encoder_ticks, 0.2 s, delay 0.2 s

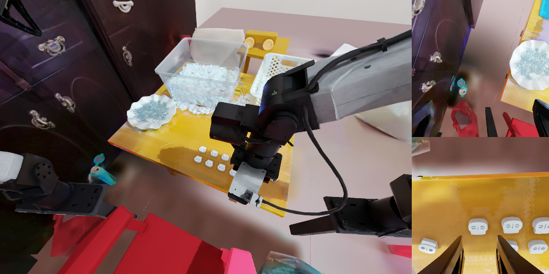R joints 75 104 67 -53 0 -83, 82 -98 42, 0 -2 -100, 37 93 -2, 35. L joints 13 78 98 -84 5 12, 277 450 313, 45 1 -89, 0 -100 -1, 98. Camera -80 -1 425, 59 6 -81, 6 -100 -2
2900,3237,2811,1440,2049,1098,35,2196,2936,3167,1091,2108,2186,98

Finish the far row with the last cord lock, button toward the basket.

2837,3089,2662,1439,2049,1251,35,2196,2936,3167,1091,2108,2186,98
